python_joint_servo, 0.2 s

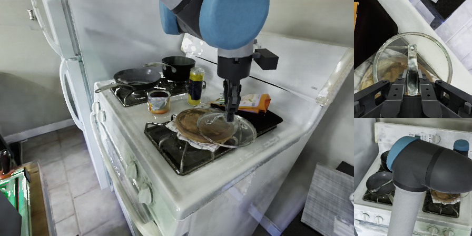R joints -200 -69 104 -132 -93 22, 607 -98 112, 9 -9 -99, -67 -74 1, 15. Camera 256 -346 350, 49 68 -54, 83 -55 5
arm.servo_j([-3.499, -1.196, 1.818, -2.312, -1.623, 0.377])
arm.gripper.move(0.015)

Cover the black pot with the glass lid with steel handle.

arm.servo_j([-3.500, -1.232, 1.789, -2.256, -1.623, 0.377])
arm.gripper.move(0.000)
